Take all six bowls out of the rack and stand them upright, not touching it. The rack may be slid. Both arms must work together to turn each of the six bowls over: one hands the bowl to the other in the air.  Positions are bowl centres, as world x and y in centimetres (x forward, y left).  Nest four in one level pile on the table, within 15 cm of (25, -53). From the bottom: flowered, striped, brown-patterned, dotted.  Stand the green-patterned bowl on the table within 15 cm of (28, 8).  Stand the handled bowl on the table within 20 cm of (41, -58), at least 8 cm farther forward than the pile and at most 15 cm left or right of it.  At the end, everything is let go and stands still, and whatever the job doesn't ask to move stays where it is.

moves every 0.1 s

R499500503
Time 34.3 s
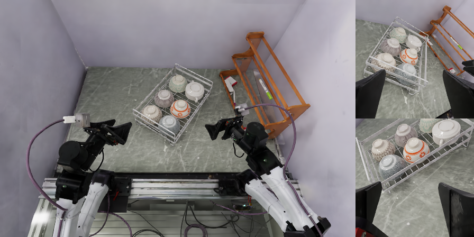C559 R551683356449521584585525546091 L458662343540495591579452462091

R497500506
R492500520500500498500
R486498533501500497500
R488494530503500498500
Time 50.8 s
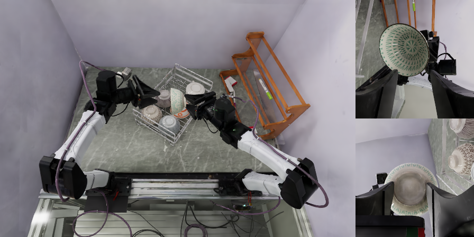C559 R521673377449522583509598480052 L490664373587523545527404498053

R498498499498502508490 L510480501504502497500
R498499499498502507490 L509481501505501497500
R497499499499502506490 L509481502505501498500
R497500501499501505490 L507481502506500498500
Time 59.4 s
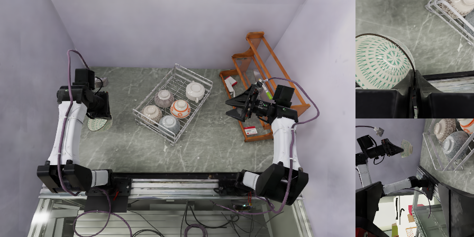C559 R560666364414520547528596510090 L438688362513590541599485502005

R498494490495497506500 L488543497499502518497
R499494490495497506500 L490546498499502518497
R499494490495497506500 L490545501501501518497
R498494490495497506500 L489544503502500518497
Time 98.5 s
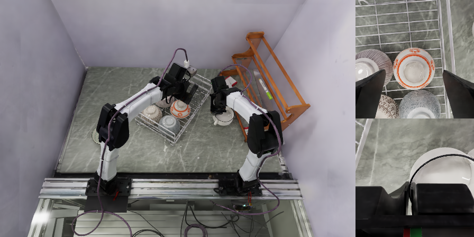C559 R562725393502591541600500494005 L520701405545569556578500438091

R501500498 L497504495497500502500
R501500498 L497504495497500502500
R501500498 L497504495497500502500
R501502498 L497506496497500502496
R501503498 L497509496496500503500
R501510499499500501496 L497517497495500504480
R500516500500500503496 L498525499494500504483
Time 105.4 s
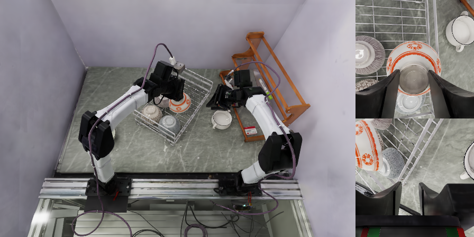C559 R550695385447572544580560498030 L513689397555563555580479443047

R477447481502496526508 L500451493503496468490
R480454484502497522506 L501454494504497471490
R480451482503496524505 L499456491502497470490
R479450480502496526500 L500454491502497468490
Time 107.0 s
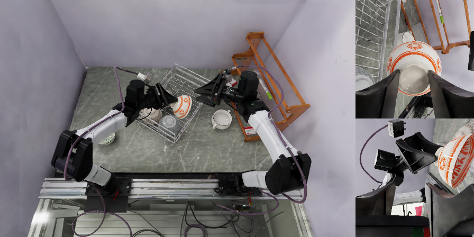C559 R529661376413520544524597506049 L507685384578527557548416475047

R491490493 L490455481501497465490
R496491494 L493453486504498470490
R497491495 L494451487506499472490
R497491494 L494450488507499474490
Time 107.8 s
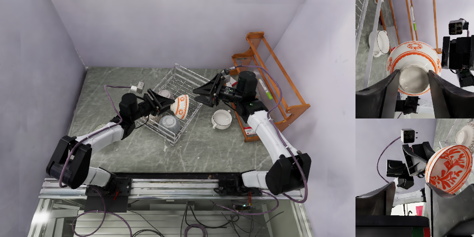C559 R528661376412519544524597506049 L505682379579509560520403488047

R497491494 L490461488507498480490
R498492495 L490462490507498483490
R499493497 L492462491508498485490
R500496499 L493463493509499487490
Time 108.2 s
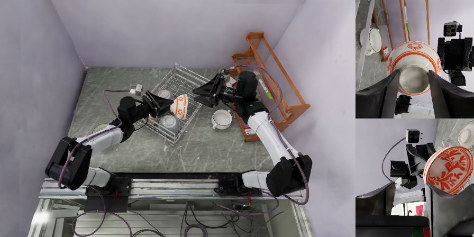C559 R527659374412518544523597507049 L504680377579503561511401491047

R500497500 L493465493510499489490
R500497500 L493468493510499490490
R500497500 L493470494509499491490
R500497500 L493471494509499492490
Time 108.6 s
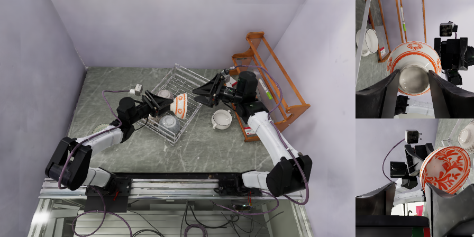C559 R527659375412518544523597507049 L504679377579501561509401491047

R500497500 L493471494509499492490
R500497500 L494472494509499492490
R500497500 L493472494509499492490
R500498500 L493472494509499492490
R500498500 L493472494509499492490
R500498500 L493472494509499492490
L493472494509499493490
L494473494508499493490
L494473494508499493490
L493473494508499493490
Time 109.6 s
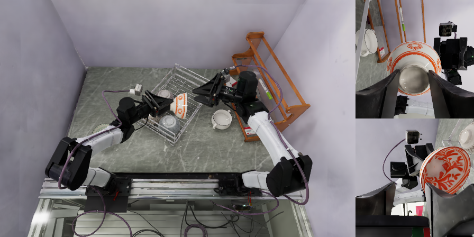C559 R527659375412518544523597507049 L504679377579500561508401490047

L493473494508499493490
L493473494508499493490
L494473494508499493490
L494473494508499493490
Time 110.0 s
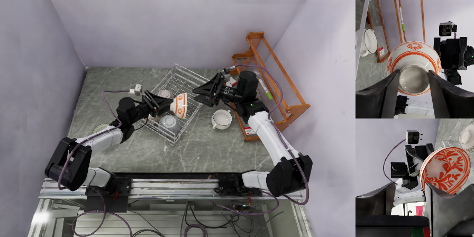C559 R527658375412518544523597507049 L504678377579500561507401490047

L494474495508499493490
L495478496507499494490
L495480497507499494490
L495481497507499494490
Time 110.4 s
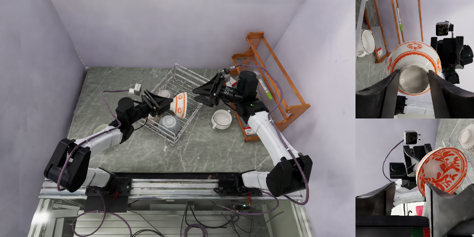C559 R527659375412518544523597507049 L504677376579498561506401489047

L495481497507499494490
L495481497507499495490
L495482497506499495490
L495482497506499495490
R498501500500500501500 L496486498505499496490
R496502500 L497489498504499497490
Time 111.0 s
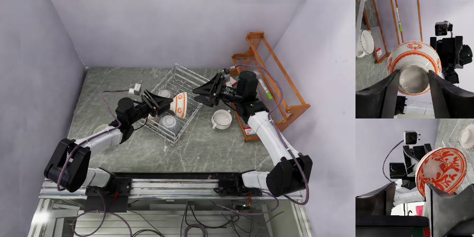C559 R527659374412518544523597507049 L504676376579498561506401488047

R488507499500500503495 L498493499503499498490
R481511498500500505495 L499497499501500499490
R476516498500499506492 L499496499
R476520499499500506500 L499496499
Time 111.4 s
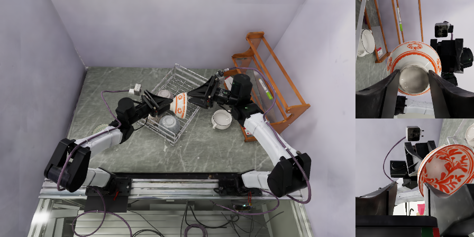C559 R521660373410515542520598508044 L504677376579499561507401489047

R482515503500501505500 L499494499
R488513506500502504500 L499493499503500498490
R494512508499502503500 L499492499503500498490
R498512508498502502500 L499492499503500498490
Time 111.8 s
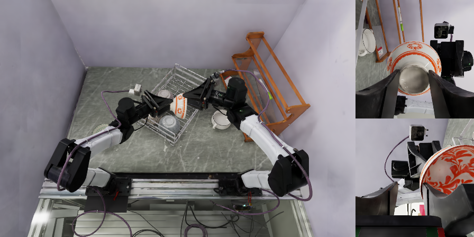C559 R517661372410511541516598509041 L504678376579500561507401490047

R499513506498502501460 L499492499503500498490
R499513505498502500460 L499492499503500498490
R499510504499501500472 L499494499503500499490
R499503502
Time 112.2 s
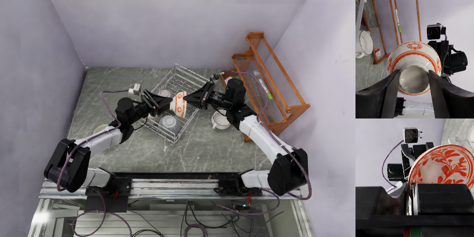C559 R517663373411513543517598507005 L503676377578497562505401489047

R499503501
R499503502
R499503502 L500498499502500500519
R499503502 L500499499502500500519
R499502502 L499498499502500500519
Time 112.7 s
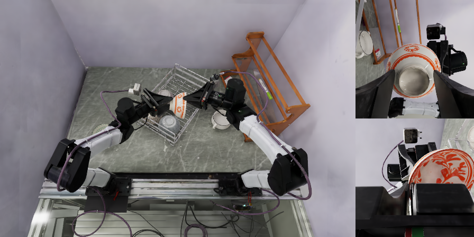C559 R517664373411513543517598506004 L503676377578497562505401489063

R499502502
R499502502
R499501501
hold
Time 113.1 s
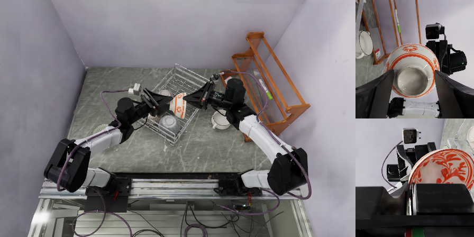C559 R517664373411513543517598506004 L503676377578497562505401489065

R502499501 L497500499501500501509
R505497501 L493500499501500501509
R513496499502499498497 L487502503502500505522
R521496497503498495497 L482505508502500508517
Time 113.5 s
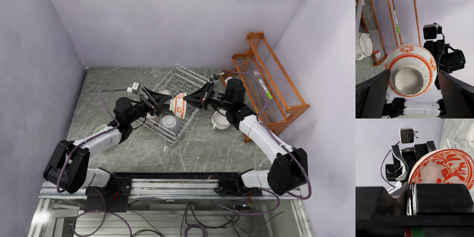C559 R517665373411515543518598505004 L501674377578496562506401485083

R525502491504497488497 L485510515502501516514
R527503487507495483497 L491512520502502522500
R524507480510493479497 L498510524504504526500
R523515476510491476497 L500515527504504529500
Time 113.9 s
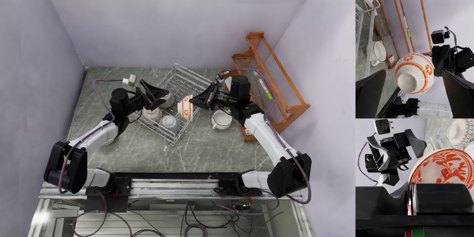C559 R524667371414528542534594508004 L498672383578503562522405476091

R523524476508491474497 L500527529501503531500
R524529478507492472497 L498534528499502533500
R526530481507494472497 L497533527499501533500
R527529481508494471497 L495531528501501533500
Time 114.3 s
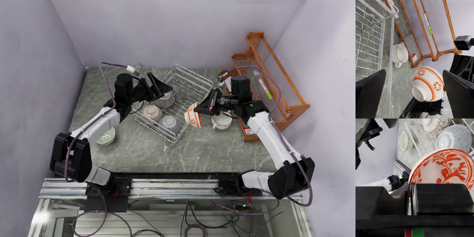C559 R530676366421548538556582515004 L499675391577519561545416469091

R526529481508494471497 L494530528501500533500
R526527481509494471497 L494531528501500533500
R524525481509493472497 L495531527501500533500
R525525481509493472497 L494530526501500534500
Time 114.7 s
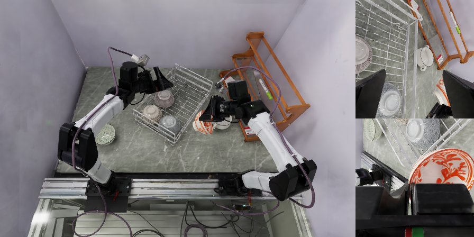C559 R536685360434566536575562522004 L497678402569535563566435464091

R526524483509494472497 L495529524501500534500
R526525484509495472497 L495528524501500534500
R527527484508495471497 L494527523502500534500
R528530485507495471497 L493527524502500534500
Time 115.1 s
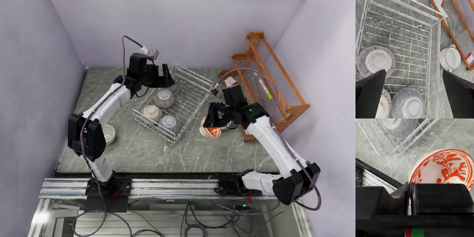C559 R541690355450578539586540531004 L498682410558548566581459459091

R530535484505496470497 L492527523502500534500
R531537484505497469497 L492526524501500534500
R531537485505497469497 L492531522500500532500
R532536486506497469497 L492535519498500530500
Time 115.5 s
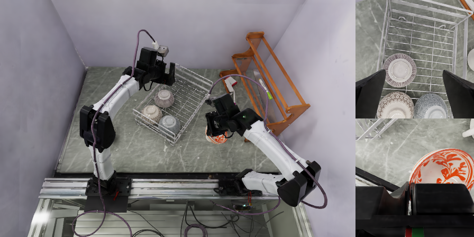C559 R545700350469587539591515538004 L498685419545557569588485455091

R530540490506498471497 L493545512494499524500
R527542494506499473497 L494548507492499519500
R523537498506500478497 L495544503491499513500
R517531503506501483497 L497532500492499509500
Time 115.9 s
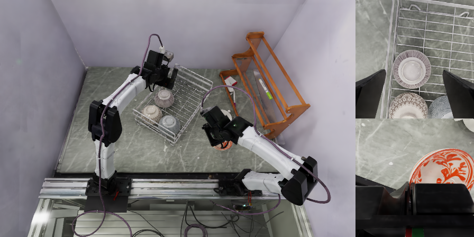C559 R550711345487591540590494543004 L496697422535567566589497455091

R512526507506502487497 L499521499494499506500
R510524507505502489497 L500513499496499504500
R509523506504502490497 L501511499497499504500
R510519505504502491497 L501512499496499503500
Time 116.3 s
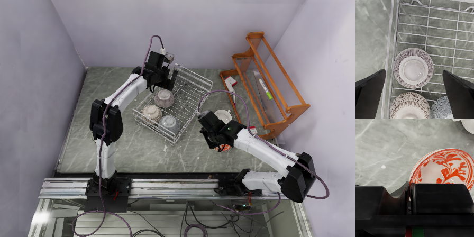C559 R551717346492590543589487544004 L496699423534568565589499455091

R510517504504502491497 L501512499496499503500
R510515503503502492497 L502513499496499503500
R510515503502502492497 L501512498496499503500
R511516502502503492497 L501510498496499503500
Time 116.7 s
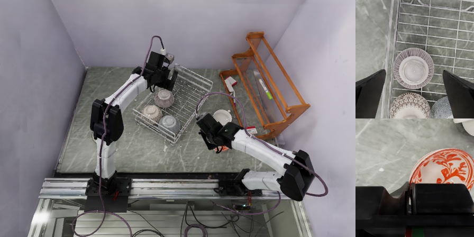C559 R551719346494589544588484544004 L496700423533569564589499455091

R511515502502503492497 L501510498496499503500
R511513501502503492497 L501509498496499503500
R511510501502502493497 L501510497496499503500
R512508502502503494497 L501511497496499503500
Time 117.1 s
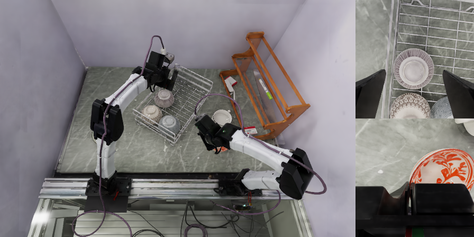C559 R550721346495589545588482544004 L496699423533569565589499455091

R512507501501503494497 L501511497496499503500
R513507501501503494497 L501511497496499503500
R513506501501503494497 L501511497496499503500
R513506501501502494497 L501511497496499503500
R513506501501502494497 L501511497496499503500
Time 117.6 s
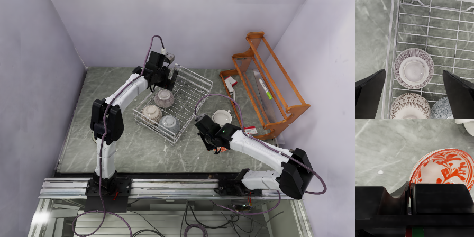C559 R550721346495589545588482544004 L496700423533569564589499455091

R513506501501502494497 L501510497496499502500
R513506501501503494497 L500507497497499502500
R513507500501503494497 L499503498
R512506500501502494497
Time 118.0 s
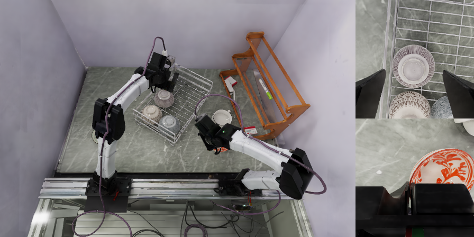C559 R551722346497589545588481544004 L496703422531572562589500455091

R510505500501502495497 L500498500
R510504500501502495497 L501497500
R509504501500502495497 L501497500
R509504500500502495497 L501498500
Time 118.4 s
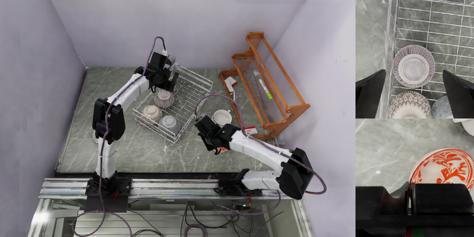C559 R551722347497589546588481543004 L496702422531572562590500455091

R509504500500502496497
R509504500500502496497
R509504500500502496497
R509504500500502496497
R509504500500502496497
R509504500500502496497
R508504500500502496497
R507503500500501496497
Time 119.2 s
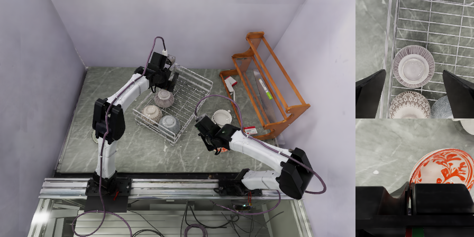C559 R552722347499589546588479543004 L496702422531572563590500455091

R505502499
R504502499
R504502499
R504502499
R503503499 L500502500
R503504499 L499504500
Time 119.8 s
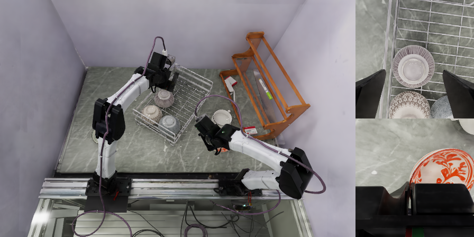C559 R552723347500589546588478543004 L496702422531572563590500456091

R503510499 L499514501498500501481
R503516500500501497497 L498524501496500502481
R501519500500501497497 L498532501494500502475
R500517502 L497536501494500503488
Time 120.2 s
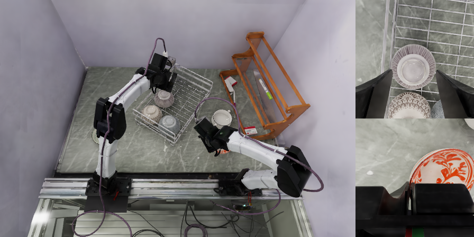C559 R554727346503590544587476543004 L496706422530574561590500456066

R498512503501501499497 L497533500494500502492
R497507503 L498525499496501502500
R497504503 L497522499496501501500
R498503501 L498521498497501501500
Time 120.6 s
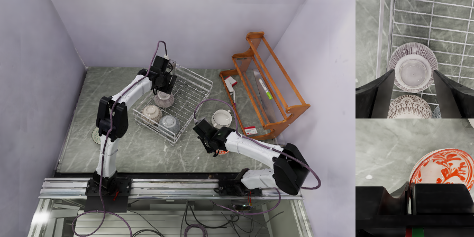C559 R554730347503589545587476542004 L496711422529576558590500456062

R499503500 L498522498496501501500
R500503500 L499523497496501501500
R500504499 L499522498496501501500
R499504499 L499519498497501501500
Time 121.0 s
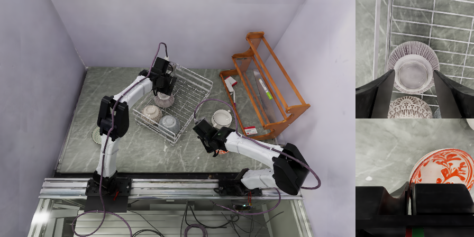C559 R553730347503589546588475541004 L496715422528578556590500456062

R500504498 L498517498
R499504498 L498516498
R499504498 L498515498
R499504497 L498514498
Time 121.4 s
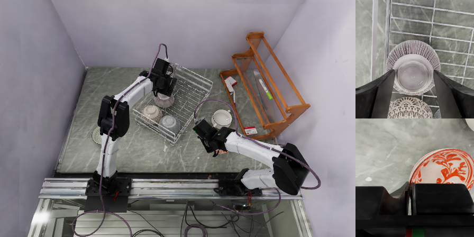C559 R553730347504589546588475541004 L496716422527579555590500456062

R500504497 L499512499
R500504497 L499511500
R499504497 L499511499
R500504497 L498511499
R499504497 L498511499
R499504497 L498511499
R500504497 L499511499
R500504497 L499511499
R499504497 L499511499
R499504497 L499511499
R500504497 L499511499
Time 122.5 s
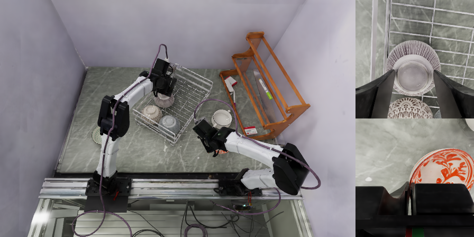C559 R553730347504589546588475541004 L496717422527578556590500456062

R499504497 L499510499
R499504497 L499507499
R499504497 L499504500
R499504497 L499504499
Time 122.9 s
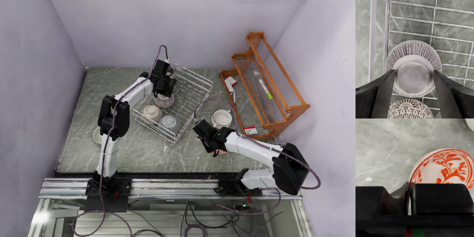C559 R553730347504589546588475541004 L496718422527579556590500456062

R500504497 L499504499
R500504497 L499504499
R500504497 L499504499
R500504497 L499504499
R500503497 L499504499
R500503497 L499504499
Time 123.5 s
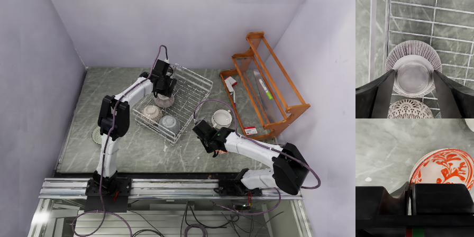C559 R553730347504588547587474541004 L496718422527578556590500456062

R500503497 L499504499
R500503498 L499504498
R500503498 L499503498
R500503498 L498504498
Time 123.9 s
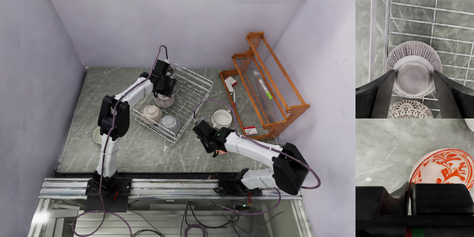C559 R553730347504588547587474541004 L496718422527578556590501456062

R500503498498500499514 L498503497498500501460
R500503497498500499513 L499503497498500501460
R500503497498500499511 L498505496497500501460
R499499498 L496506494495500502460
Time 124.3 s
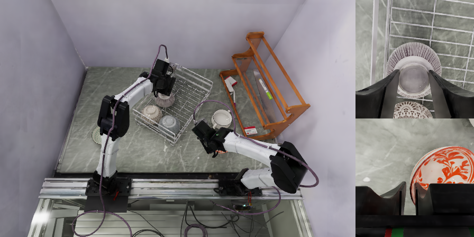C559 R554731347506589545587473541015 L497717423528577558590500456048

R498497500 L496506493496500502460
R498497500 L496506493496500502460
R498493500 L496503493496500502490
R498489500 L497500494497500502490
R498476500 L498487494499500500490
R497462500500499502500 L500475494501500499490
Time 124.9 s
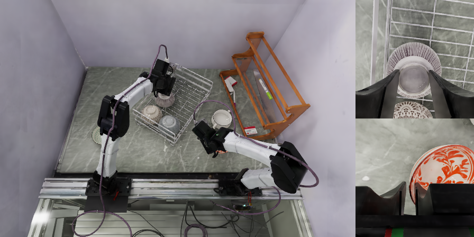C559 R554731346506589545587473541015 L497717423528577558590500456048

R494448503500500506500 L501455493505500497490
R492441506500501511500 L502435492509500496490
R494448505498501514505 L501421491512500494490
R498466501496500511505 L501422493513500494490
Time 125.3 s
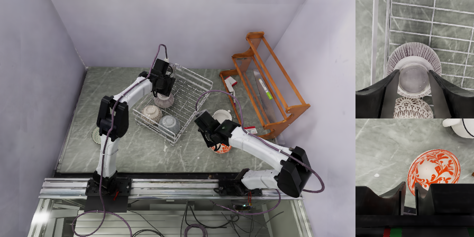C559 R551718349500588547589479539016 L496716422528578556590500456048

R500481497495499507500 L501425499514499493490
R496481497495498509500 L502421499515499492490
R493475501496499513500 L502420498516499492490
R493475504498499512500 L502427498514499493490
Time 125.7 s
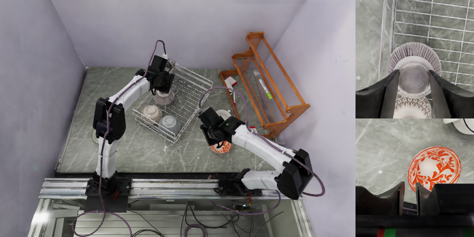C559 R552715350495590543592487537020 L495707421530574560590500456048

R489467507498499518500 L502414494516499490490
R490473504498498514500 L503421495515499490490
R491475503499497512500 L503428496514499491490
R489470504499498516500 L504421493515499488490
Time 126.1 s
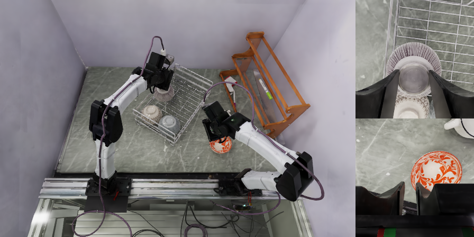C559 R551711351487590541594497535020 L495699420531570564590500456048

R486464506498499521506 L505424487513499483490
R488464507499499519506 L505430487512499483490
R485459509499499523500 L505430482511499479490
R483459507498498525500 L507438480509498475490
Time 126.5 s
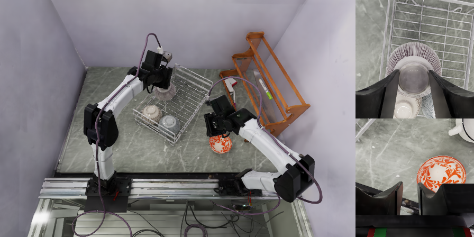C559 R549706355476588540594512531025 L496691415538566565590492456048

R482454510497500529500 L508445477506498470490
R481450512498500531506 L507448476504498467490
R478449510497499533506 L506445479504497464490
R477450510497499533508 L507442480505497463490
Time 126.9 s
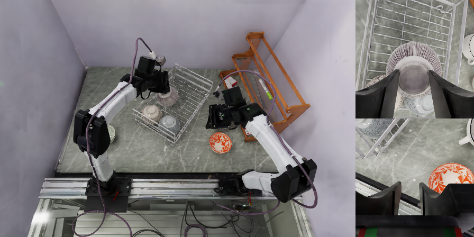C559 R547697359458582539590535525031 L496692407549562561587469462048

R476449511497500534500 L509440480506497463490
R475447512498500534506 L511440478506498462490
R475444513499500535500 L511439478506498462490
R476441515500500535505 L510440479506498462490
